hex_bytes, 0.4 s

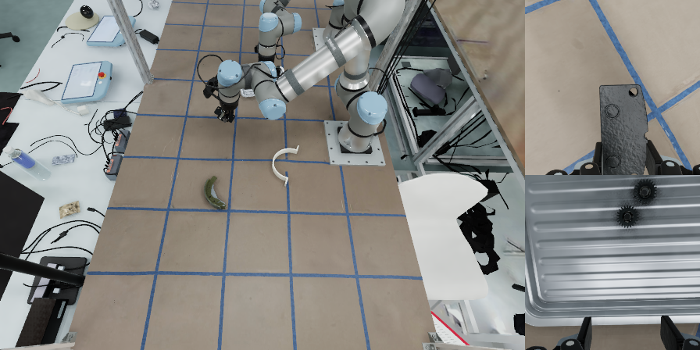R 49 949 1038, 0 99 -11, 99 2 16, 64. L -111 884 779, -10 96 26, 48 -18 86, 40. Camera 1007, 3 87 48, 100 -4 0

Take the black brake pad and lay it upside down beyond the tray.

7076FE6418BA5108C548389493472D5F1A0BA0EFFF
